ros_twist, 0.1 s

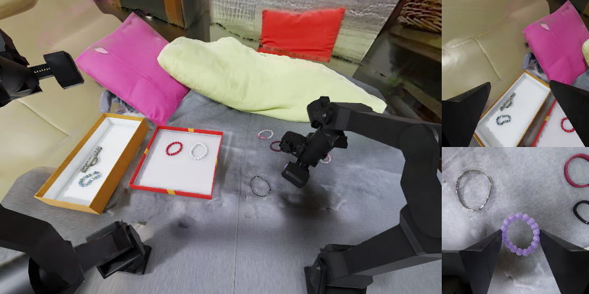R 286 -191 64, 5 14 -99, 85 -52 -3, 48. L 266 440 329, 63 49 -60, 62 -79 0, 86. Camera -45 4 570, 61 7 -79, 11 -99 0

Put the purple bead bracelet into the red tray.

right_twist: {linear: {x: 0.002, y: 0.017, z: 0.006}, angular: {x: 0.00, y: 0.00, z: 0.00}}
right_gripper: {position: 0.043}
left_twist: {linear: {x: 0.000, y: 0.000, z: 0.000}, angular: {x: 0.00, y: 0.00, z: 0.00}}
left_gripper: {position: 0.086}
